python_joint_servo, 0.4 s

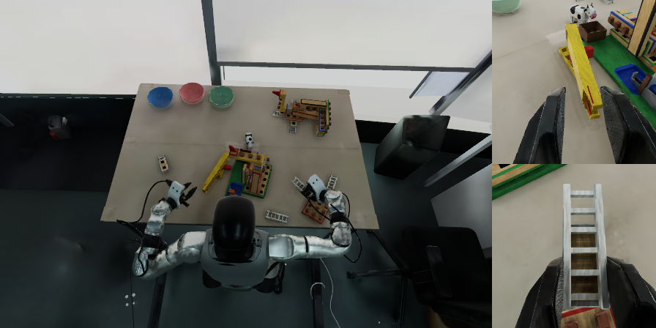R joints -16 -86 26 11 57 10 48, 288 -273 77, 51 51 -69, 71 -71 0, 31. L joints 23 56 29 -31 -52 24 -30, 256 198 133, 79 -54 -30, -57 -82 1, 27. Camera -180 -18 1139, 48 0 -88, 4 -100 2
right.servo_j([-0.281, -1.494, 0.453, 0.189, 0.997, 0.170, 0.846])
right.gripper.move(0.031)
left.servo_j([0.407, 0.980, 0.500, -0.545, -0.905, 0.418, -0.527])
left.gripper.move(0.027)

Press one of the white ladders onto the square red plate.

right.servo_j([-0.220, -1.489, 0.448, 0.361, 0.928, -0.074, 1.082])
right.gripper.move(0.000)
left.gripper.move(0.028)
